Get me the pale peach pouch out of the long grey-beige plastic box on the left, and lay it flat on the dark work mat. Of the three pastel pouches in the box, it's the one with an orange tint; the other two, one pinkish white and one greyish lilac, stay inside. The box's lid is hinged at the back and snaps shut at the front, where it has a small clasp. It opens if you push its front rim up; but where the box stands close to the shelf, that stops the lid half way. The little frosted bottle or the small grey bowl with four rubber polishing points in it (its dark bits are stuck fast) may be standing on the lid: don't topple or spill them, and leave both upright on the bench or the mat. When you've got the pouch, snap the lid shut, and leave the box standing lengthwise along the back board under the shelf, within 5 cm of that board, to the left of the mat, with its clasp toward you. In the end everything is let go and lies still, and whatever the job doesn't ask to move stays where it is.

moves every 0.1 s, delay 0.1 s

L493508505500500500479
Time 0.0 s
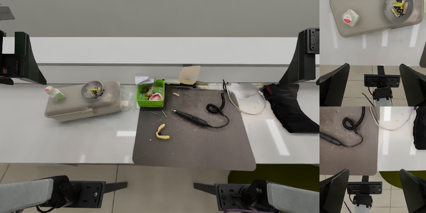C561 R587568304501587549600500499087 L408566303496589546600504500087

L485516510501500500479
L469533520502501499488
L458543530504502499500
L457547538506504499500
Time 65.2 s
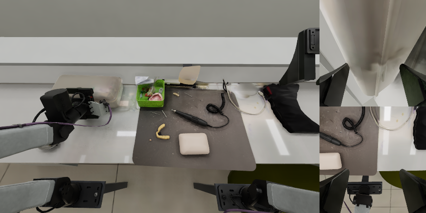C561 R587568304501587549600500499087 L409623328498552586496585448087

L508531481489501496500
L508531481489501496500
L508531481489501496500
L507530481488501497500
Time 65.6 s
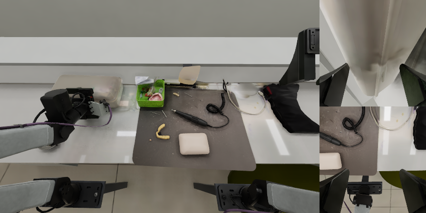C561 R587568304501587549600500499087 L409623328498551586497586449087

L507528482488502497500
L507528482488502497500
L507521478488502498500
L507514474488502498500
L506502459488502498500
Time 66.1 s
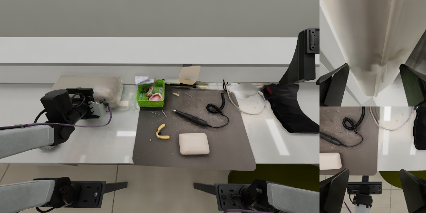C561 R587568304501587549600500499087 L409623327498551586498586449087

L505490448489502498500
L504469449491502499500
L503447460495501499500
L502440475
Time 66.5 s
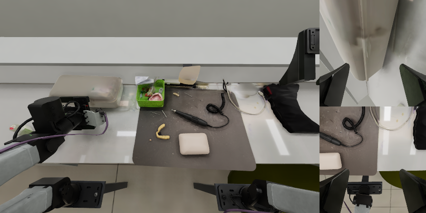C561 R587568304501587549600500499087 L410618311499560580499580440087

L502438486
L502458492
L502474495
L502481499503502500500
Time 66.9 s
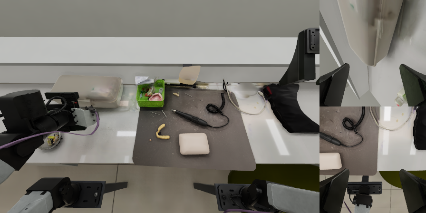C561 R587568304501587549600500499087 L410608307499564577500577436087

L502476504506502500500
L502472508509502500500
L501472509509502500500
L501478508508501501500
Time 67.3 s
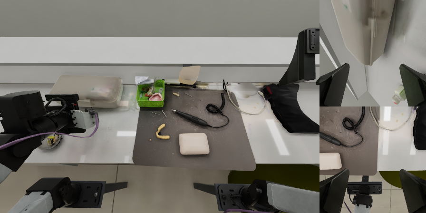C561 R587568304501587549600500499087 L411605307500563577500577437087

L500488506505501501500
L499495504
L499496504
L499496503
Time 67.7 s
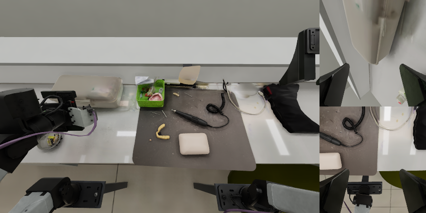C561 R587568304501587549600500499087 L411603307501562579499579438087

L499496503
L499497503
L500498502
hold
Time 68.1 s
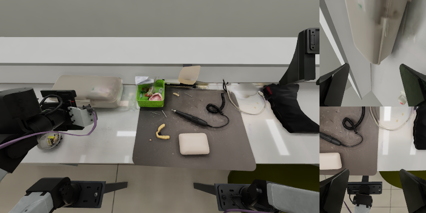C561 R587568304501587549600500499087 L411602308501560580498580440087

hold
hold
hold
hold
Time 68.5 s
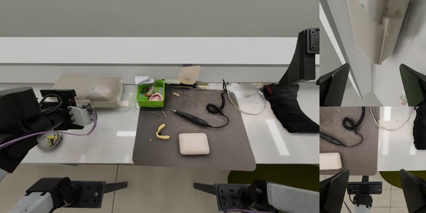C561 R587568304501587549600500499087 L411602308501560580498580440087

hold
hold
hold
hold
